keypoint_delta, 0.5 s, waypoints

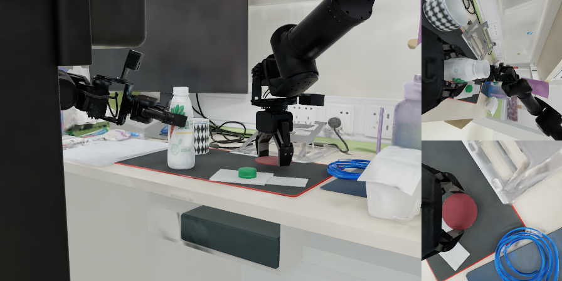R 147 246 1075, 1 100 0, 38 0 -92, 88. L -64 147 1098, 97 25 -4, -4 1 -100, 57. Camera 267, 0 18 98, 100 0 0

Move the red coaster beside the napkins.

R497521499516500461484499537 L500499501502501539499502458
